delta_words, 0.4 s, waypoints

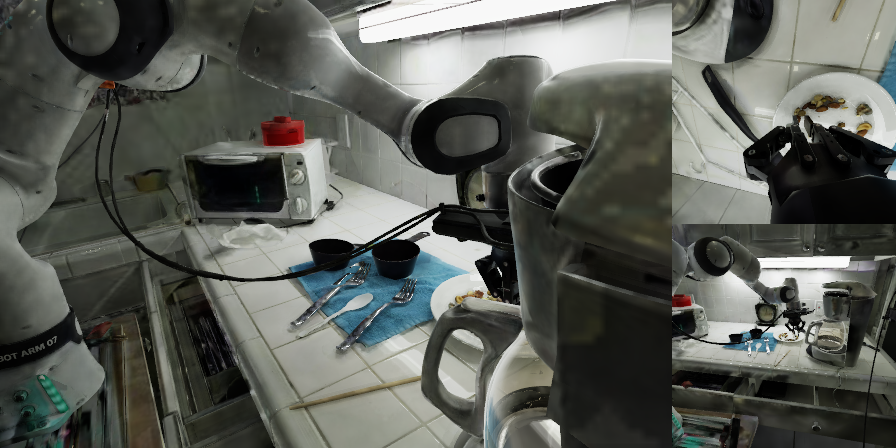R 237 343 456, 7 99 -13, -57 15 81, 18. Camera 374, -3 36 93, 100 7 0

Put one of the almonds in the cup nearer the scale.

R right 10 down 18 near 1 tipright 1 open 1
